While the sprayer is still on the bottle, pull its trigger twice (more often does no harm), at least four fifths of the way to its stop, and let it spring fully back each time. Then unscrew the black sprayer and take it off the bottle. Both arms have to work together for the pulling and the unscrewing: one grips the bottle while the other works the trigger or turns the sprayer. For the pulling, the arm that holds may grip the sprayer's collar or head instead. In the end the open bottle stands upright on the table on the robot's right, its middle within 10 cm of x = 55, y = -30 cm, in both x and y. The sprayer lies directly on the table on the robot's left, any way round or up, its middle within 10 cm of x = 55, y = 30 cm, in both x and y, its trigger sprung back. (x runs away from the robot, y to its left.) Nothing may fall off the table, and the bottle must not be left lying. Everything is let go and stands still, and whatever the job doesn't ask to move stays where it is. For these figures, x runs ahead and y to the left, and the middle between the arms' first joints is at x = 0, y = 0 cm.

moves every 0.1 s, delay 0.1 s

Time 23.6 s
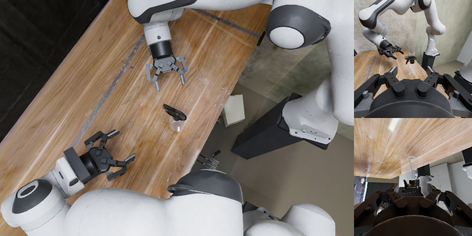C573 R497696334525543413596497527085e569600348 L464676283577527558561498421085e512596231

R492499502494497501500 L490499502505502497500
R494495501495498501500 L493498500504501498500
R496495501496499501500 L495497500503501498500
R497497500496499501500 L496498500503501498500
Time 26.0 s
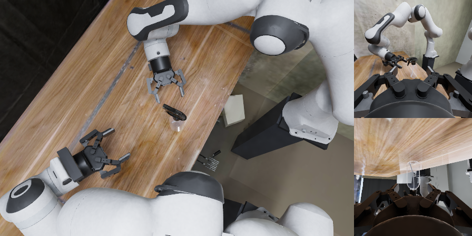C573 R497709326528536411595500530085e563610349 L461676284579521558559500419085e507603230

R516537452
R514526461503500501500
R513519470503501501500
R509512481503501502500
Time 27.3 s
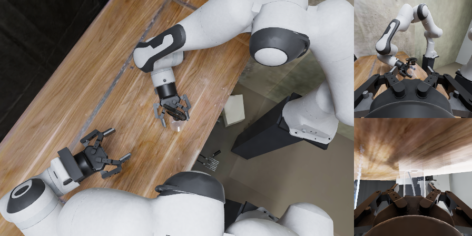C573 R502722308529536411595500530083e561610343 L461676284579520558559500419085e507602230

R503499498502500501460
R502499499501500501460
R501501500501500500460
R501502501500500500460
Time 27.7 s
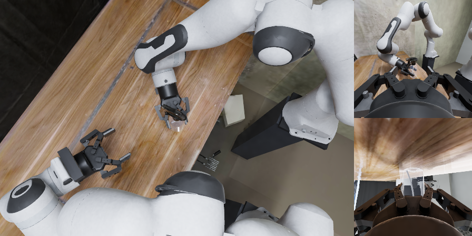C573 R503722307528537412595500530056e561608342 L461676284579521558559500419085e507602231

R500501501500500500460
R500501501500500500460
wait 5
R501497503 L501501504
R501492505 L503503508500501499500
R504488515500503500490 L508506520500501498500
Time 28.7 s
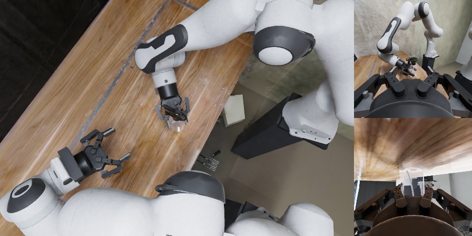C573 R503722307528538412595500530056e562608342 L461676284579521558559500419085e507602231

R507483525500505500490 L513509532500502497500
R511481539499511500490 L519514549500503496500
R514480550499516500490 L523517561500503494500
R517482557498521500490 L526520570500503493500
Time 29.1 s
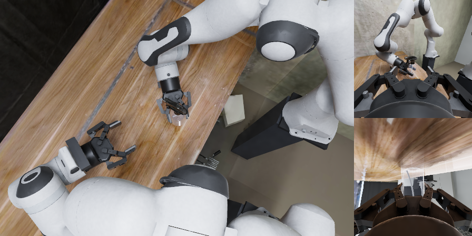C573 R505720314523539411597500525056e564605345 L466678293581520555556500417085e508603234

R518484559498524500490 L526523573500503492500
R518488557499526500490 L526524573500503492500
R517490554499527500490 L524523572500502492500
R516492552499528500490 L522522571500503492500
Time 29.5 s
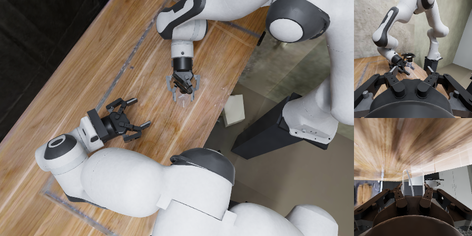C573 R509717334500538408600500500056e571599352 L476685314584516552552498415085e509606242

R515493551499528501490 L520521572500503492500
R515495552500527501490 L519520572500503492500
R515497554500526501490 L519521573500503492500
R515500554500523500490 L520521574500504492500
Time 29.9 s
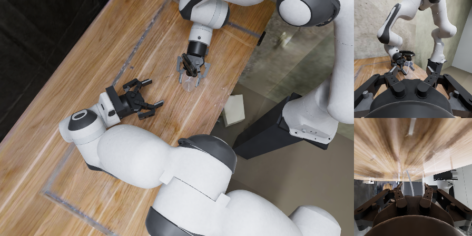C573 R514717352473538412596500471056e578596358 L487691334587512548549495413085e510614251

R514503554499520500490 L520521574500504492500
R510505543499513501490 L521520573501504492500
R506507532499508501490 L521519571501503492500
R500509519499503501490 L519516561501503492500
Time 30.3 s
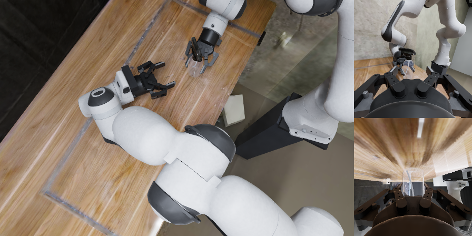C573 R519719368456539419588500453056e583595363 L497697355589507544545493411085e510625259

R496510510 L516513552501502493500
R493509505 L509508537501501494500
R492508504 L502503526501500495500
R492506503 L495499516501499496500
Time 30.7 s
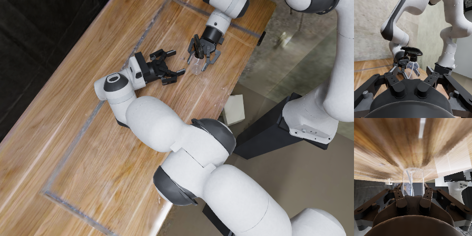C573 R521720371455539420587500451056e584596365 L506701369591504541541492409085e512636265

R492504503 L490497510501499496500
R492503503 L489496507500498496500
R492503503 L489496506500499496500
R493503503 L490496505500499496500
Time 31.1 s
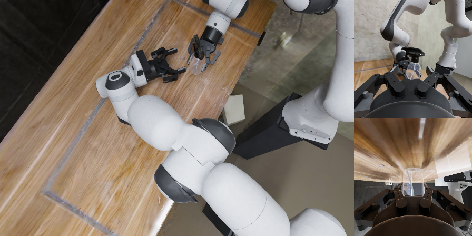C573 R521721371455539420587500451056e583596365 L507702371591503541541492409085e513639266

R494502502 L491496505500499496500
R495501500 L492496504501499496500
R497499499 L493494502502499497500
L494493501
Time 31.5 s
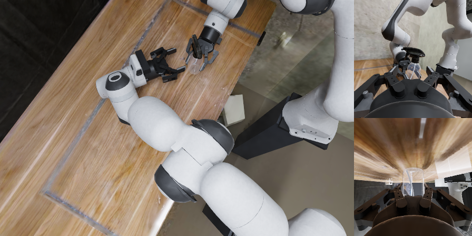C573 R519722372455539420587501451056e583598366 L506703372591501542542489410085e513642266

L495493500
L498494500
L500497500
L502499500
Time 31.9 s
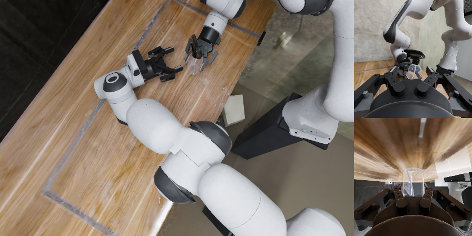C573 R519722372455538419587501452056e582598366 L504701372591500542542490410085e512644266

L503501500
L503501499
L502502499
L502502499
L502502499
L502502499
L502501499
L502501499
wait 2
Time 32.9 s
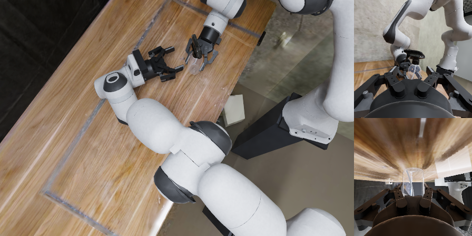C573 R519722372455538419587500451056e582598366 L504701372591499542542490410085e512644266

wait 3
L502499501
L505499502
L512499506500498502500
L519499510500496502500
L528499515501494502500
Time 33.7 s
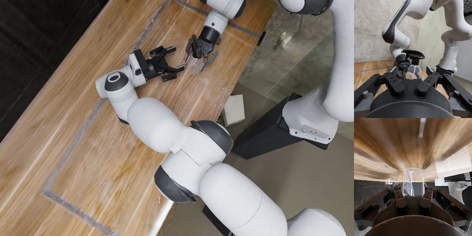C573 R519722372455538419587500451056e582598366 L506701373591500542541490410085e513642266

L536497519501494501500
L536496518501495501500
L534496515500496500500
L524497510500496500500
